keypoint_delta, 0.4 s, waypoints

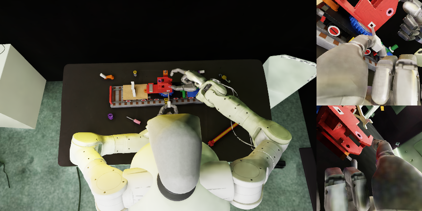R 59 1109 504, -94 34 -4, 4 0 -100, 52, tips -37 -65 203, -33 -125 202, -15 -76 99, 4 -80 92, 22 -87 79. L 40 1189 403, 0 -18 98, 100 2 1, 14, tips -31 92 191, -30 114 190, -12 79 97, 5 80 91, 24 86 80. Camera 1301, -1 95 32, 100 1 0

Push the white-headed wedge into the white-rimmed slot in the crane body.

R500500500499500504500500495t500500500i500500500m500500500r500500500 L502500503481503500509504500t500500500m500500500
